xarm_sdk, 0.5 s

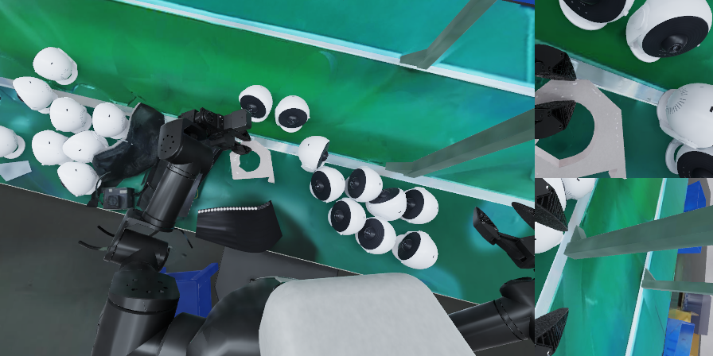R 373 -450 242, 76 29 -58, 35 -94 -1, 92. L 434 219 59, 13 -48 -87, -96 -27 1, 22. Camera 192 87 932, 16 5 -99, 23 -97 -1
right.set_servo_cartesian([372.9, -449.6, 241.5, -179.1, -54.7, 19.8])
right.set_gripper_position(850)
left.set_servo_cartesian([434.3, 218.9, 58.6, 179.4, -30.0, -74.2])
left.set_gripper_position(200)

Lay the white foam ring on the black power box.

left.set_servo_cartesian([429.6, 251.7, 107.1, 179.9, -29.8, -74.1])
left.set_gripper_position(105)
